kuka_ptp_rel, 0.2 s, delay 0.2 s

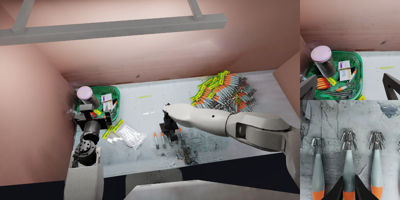R joints -40 -25 92 63 44 50 57, 372 -98 28, -41 -6 -91, -13 99 0, 15. L joints -32 3 4 -126 3 27 -1, 436 258 370, 92 4 -39, 4 -100 -2, 89. Torso joints -49. Base. Head -6 66. Camera 167 52 977, 44 -5 -90, -8 -100 1

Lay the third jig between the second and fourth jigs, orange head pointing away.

R: PTP_REL {A1 0.09, A2 0.21, A3 0.00, A4 -0.35, A5 0.14, A6 0.04, A7 -0.14}
R: GRIP(0.8)
L: GRIP(89.4)
